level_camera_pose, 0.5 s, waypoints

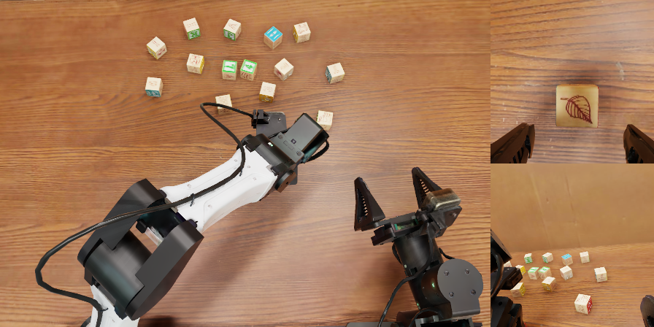R 225 696 219, -26 0 96, 94 20 26, 97. L 42 859 305, -3 92 40, 100 2 2, 55. Camera 909, 0 94 33, 100 0 0
R556674305474500596594520526097 L511715326497592540600502502055

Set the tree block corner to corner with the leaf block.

L501700341498591541600501503056
